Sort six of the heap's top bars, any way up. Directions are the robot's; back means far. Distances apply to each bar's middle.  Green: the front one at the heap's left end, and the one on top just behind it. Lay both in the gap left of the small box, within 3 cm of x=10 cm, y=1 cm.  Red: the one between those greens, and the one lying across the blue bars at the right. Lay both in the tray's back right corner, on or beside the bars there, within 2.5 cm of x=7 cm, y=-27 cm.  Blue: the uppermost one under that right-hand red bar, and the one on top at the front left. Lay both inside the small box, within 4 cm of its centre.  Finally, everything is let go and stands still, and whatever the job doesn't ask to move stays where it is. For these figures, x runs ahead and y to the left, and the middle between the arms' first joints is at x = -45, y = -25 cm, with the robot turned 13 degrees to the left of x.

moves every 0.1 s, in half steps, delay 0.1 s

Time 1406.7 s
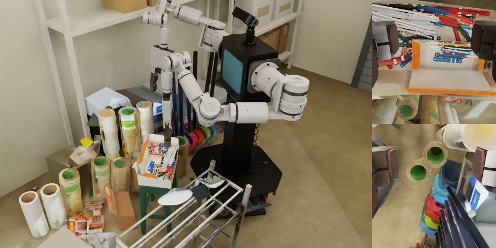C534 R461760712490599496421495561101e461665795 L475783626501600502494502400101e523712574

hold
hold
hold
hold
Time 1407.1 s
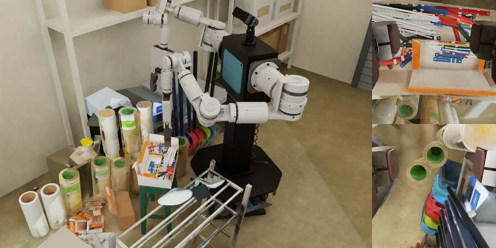C534 R461760712490599496421495561101e461665795 L475783626501600502494502400101e523712574

hold
hold
hold
hold
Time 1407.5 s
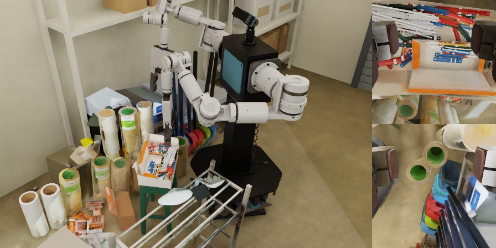C534 R461760712490599496421495561101e461665795 L475783626501600502494502400101e523712574

hold
hold
hold
hold
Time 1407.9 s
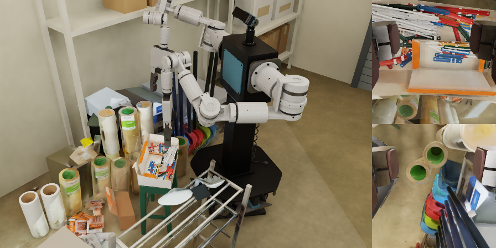C534 R461760712490599496421495561101e461665795 L475783626501600502494502400101e523712574

hold
hold
hold
hold
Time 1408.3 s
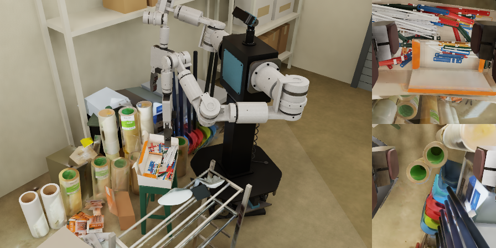C534 R461760712490599496421495561101e461665795 L475783626501600502494502400102e523712574

hold
hold
hold
hold
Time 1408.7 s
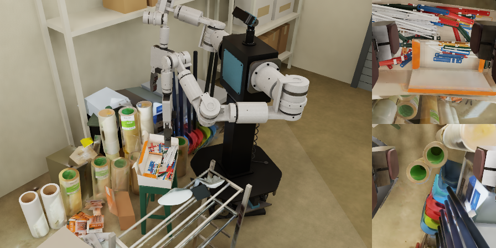C534 R461760712490599496421495561101e461665795 L475783626501600502494502400101e523712574

hold
hold
hold
hold
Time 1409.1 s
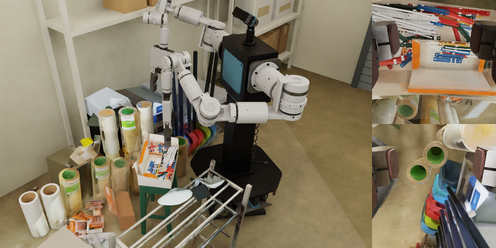C534 R461760712490599496421495561101e461665795 L475783626501600502494502400102e523712574

hold
hold
hold
hold
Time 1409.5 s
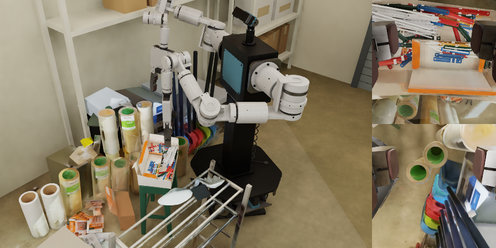C534 R461760712490599496421495561101e461665795 L475783626501600502494502400101e523712574

hold
hold
hold
hold
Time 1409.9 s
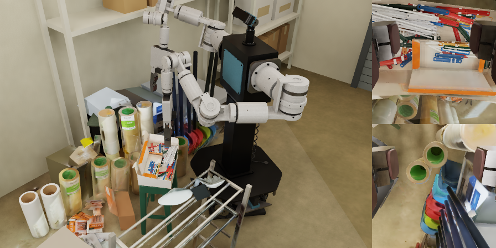C534 R461760712490599496421495561101e461665795 L475783626501600502494502400101e523712574

hold
L499504498500496500500e501502502
L500512496499488498500e502508504
L503522492496476497500e504514509
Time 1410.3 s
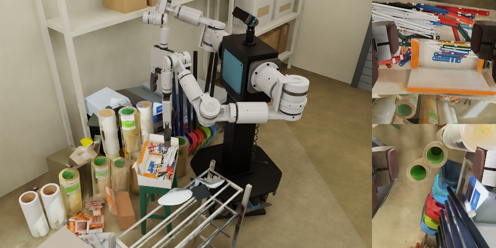C534 R461760712490599496421495561101e461665795 L475783625501600501497501400101e523713574

L506532489496466497500e506522513
L507540488494456496500e509530515
L512548483492448497500e512534521
L515552480490444498500e515538522
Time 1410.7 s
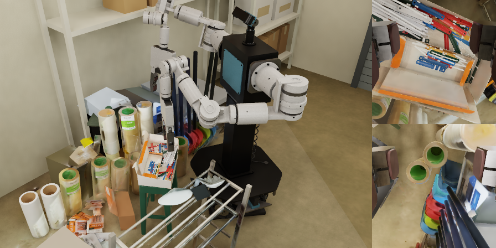C534 R461760712490599496421495561101e461665795 L475790622503600498526497404101e524717576

L520558477489440496500e515540524
L527558478488438497500e517540527
L531558477486436498500e520540528
L534558478486438498500e520538528
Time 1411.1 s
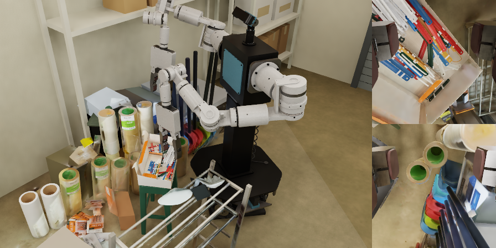C534 R461760712490599496421495561101e461665795 L479802616507599491567489426102e528725581

L535554477484442499500e520534528
L536548479484446499500e520532528
L535544481484450499500e518528525
L534538484485456501500e516524521
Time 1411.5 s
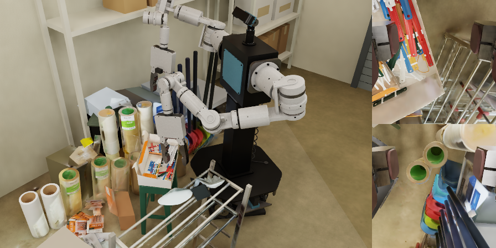C534 R461760712490599496421495561101e461665795 L486813611514598484591481463101e532733586

L529528486487466501500e517522517
L522520490491476500500e512516512
L513512494494486501500e506508508
L504504498e504504503
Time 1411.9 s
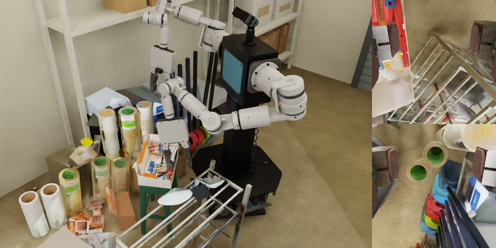C534 R461760712490599496421495561101e461665795 L491818608518596479597479487101e535736590

hold
hold
hold
hold
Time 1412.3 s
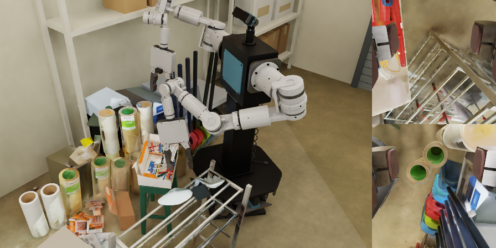C534 R461760712490599496421495561101e461665795 L492818608518596478597479488101e535737590

hold
hold
hold
hold
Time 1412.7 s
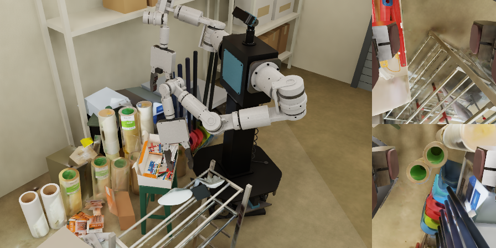C534 R461760712490599496421495561101e461665795 L492818608518596478597479488101e535737590

hold
hold
hold
hold
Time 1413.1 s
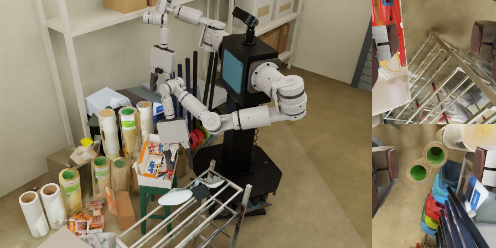C534 R461760712490599496421495561101e461665795 L492818608518596478597479488101e535737590

hold
hold
hold
hold
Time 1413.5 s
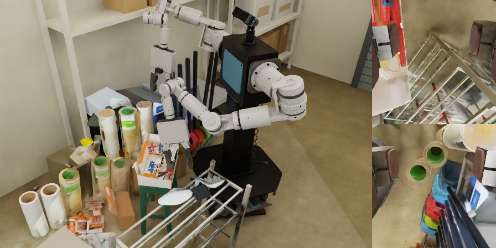C534 R461760712490599496421495561101e461665795 L492818608518596478597479488101e535737590

hold
hold
hold
hold
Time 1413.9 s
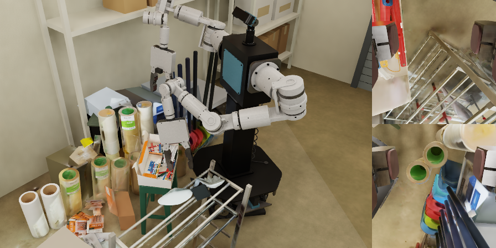C534 R461760712490599496421495561101e461665795 L492818608518596478597479488101e535737590

hold
hold
hold
hold
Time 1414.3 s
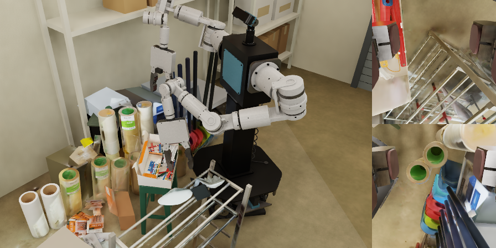C534 R461760712490599496421495561101e461665795 L492818608518596478597479488101e535737590

hold
hold
hold
hold
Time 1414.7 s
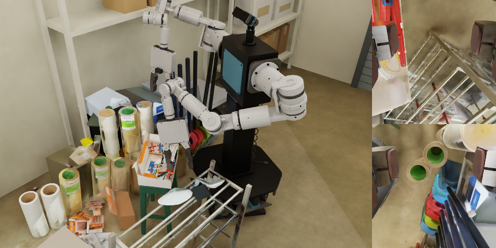C534 R461760712490599496421495561101e461665795 L492818608518596478597479488101e535737590

hold
hold
hold
hold
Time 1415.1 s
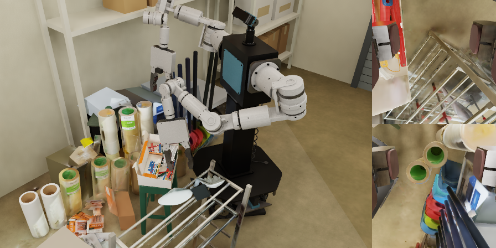C534 R461760712490599496421495561101e461665795 L492818608518596478597479488101e535737590

hold
hold
hold
hold
